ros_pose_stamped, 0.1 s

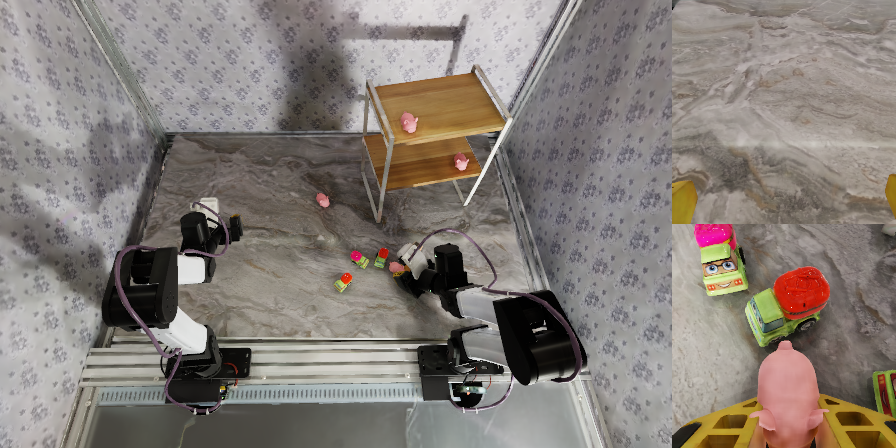R 233 -183 21, 52 55 -65, 73 -69 0, 21. L 378 329 70, 87 5 -48, 5 -100 -1, 93. Camera -167 0 959, 51 -1 -86, -1 -100 0
right_pose: {position: {x: 0.2330, y: -0.1830, z: 0.0210}, orientation: {x: -0.834, y: -0.360, z: -0.385, w: 0.165}}
right_gripper: {position: 0.0215}
left_pose: {position: {x: 0.3783, y: 0.3285, z: 0.0698}, orientation: {x: -0.861, y: -0.019, z: -0.508, w: 0.018}}
left_gripper: {position: 0.0930}

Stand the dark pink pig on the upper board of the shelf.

right_pose: {position: {x: 0.2388, y: -0.1883, z: 0.0682}, orientation: {x: -0.833, y: -0.358, z: -0.388, w: 0.167}}
right_gripper: {position: 0.0174}
left_pose: {position: {x: 0.3784, y: 0.3285, z: 0.0700}, orientation: {x: -0.861, y: -0.019, z: -0.508, w: 0.018}}
